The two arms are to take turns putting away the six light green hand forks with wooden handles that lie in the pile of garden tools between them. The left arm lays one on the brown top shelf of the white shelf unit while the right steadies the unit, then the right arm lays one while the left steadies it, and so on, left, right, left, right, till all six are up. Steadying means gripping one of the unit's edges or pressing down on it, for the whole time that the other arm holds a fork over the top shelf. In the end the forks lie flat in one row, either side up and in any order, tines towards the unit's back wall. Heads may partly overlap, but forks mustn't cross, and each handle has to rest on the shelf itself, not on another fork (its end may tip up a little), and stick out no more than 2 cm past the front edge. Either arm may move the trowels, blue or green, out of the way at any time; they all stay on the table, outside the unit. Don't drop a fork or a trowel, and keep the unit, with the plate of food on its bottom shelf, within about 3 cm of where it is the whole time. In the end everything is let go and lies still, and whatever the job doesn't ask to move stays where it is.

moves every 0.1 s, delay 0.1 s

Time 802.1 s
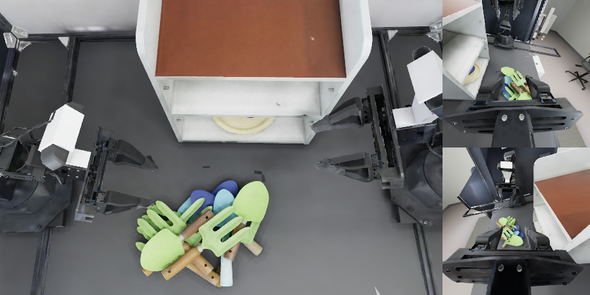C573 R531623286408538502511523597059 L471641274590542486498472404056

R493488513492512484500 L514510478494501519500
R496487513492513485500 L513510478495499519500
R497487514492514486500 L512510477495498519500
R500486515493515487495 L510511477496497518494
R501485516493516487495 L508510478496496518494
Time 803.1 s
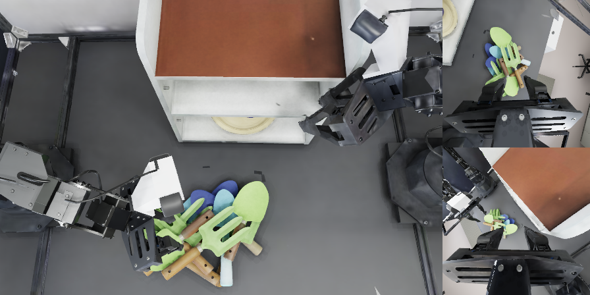C573 R530617298445580523567526569054 L477661255545589489535471411047

R511482514496519490500 L500509481504492517495
R513482513497520490495 L498508481505491516495
R514481513497521491495 L498507481506491515500
R515481512498521492500 L497506483507491513500
R516480511498521492500 L496503485507491511500
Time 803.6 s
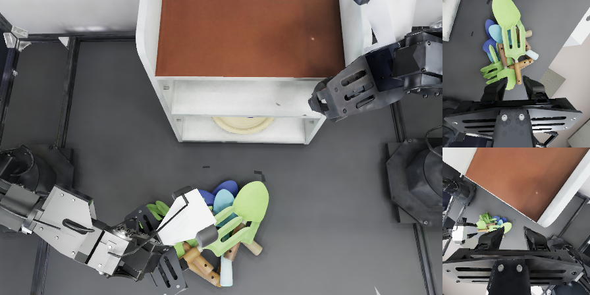C573 R535613302466589530587518547050 L475668248521598501553490416040

R517481510498522492500 L497499489506494507500
R518480509499522492500 L499494493504496504500
R519480507499522493500 L501491496
R520480506499522493500 L502489498
R518483515500520494500 L503488499499500497500
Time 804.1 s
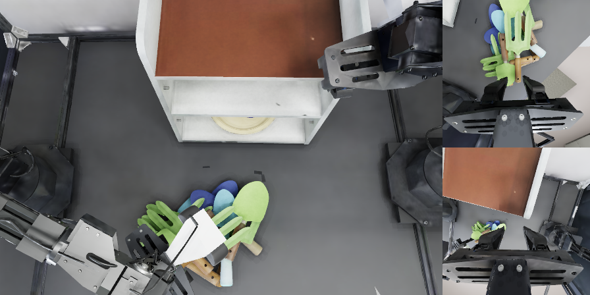C573 R541608304490593534599505516050 L473672245509599511560503420040

R517486525500518495500 L502488499499500497500
R512491532501512498500 L502488498499500497500
R508494531501506500500 L502488498499500497500
R505496527 L502489499
R503497521 L501491499
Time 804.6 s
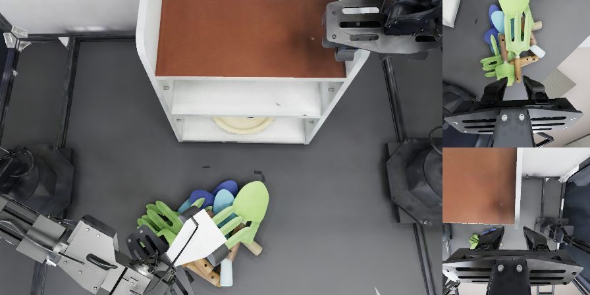C573 R546605314503594534600497498050 L474671245509599511560503420040

R503496517 L501493499
R503497513 L500496500
R503496509
R503496507
R503496508
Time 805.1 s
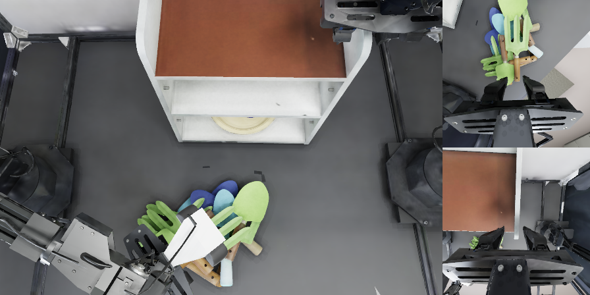C573 R546606320503594534600498497050 L474669244511599510560502420040

R503497509
R503497510
R503496508
R504496505
R503495503
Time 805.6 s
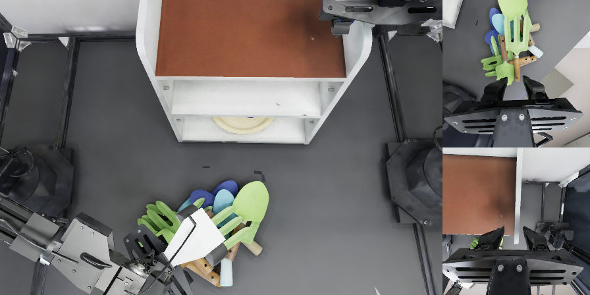C573 R546606324503594534600498497050 L474669244511599510560501420040

R503495502
R503495502
R503495501
R503495501
R503495501
R503495501
R503496500
R501497500
R501498500
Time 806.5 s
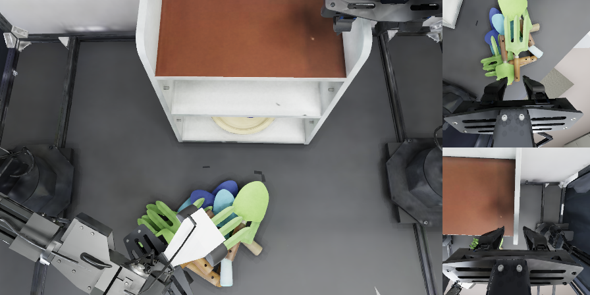C573 R547606324502594535600499497050 L474669244511599510560501420040

hold
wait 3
R500500499500500500492 L500505499499501500500
R500499499500500500492 L500509498499501501500
R501499498500500500491 L499523497499502503500
R502498498500501500495 L498535497499503505500
